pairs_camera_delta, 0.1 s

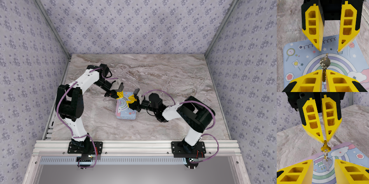R -57 51 917, -92 -23 33, 39 -68 62, 27. L -105 25 919, 73 55 41, -29 79 -54, 4. Camera 945, 0 -50 -86

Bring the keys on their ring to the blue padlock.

R: position x=-7 y=-6 z=-2 rotation rx=-4.7 ry=-3.7 rz=+1.5 grip=-1 | L: grip=-4
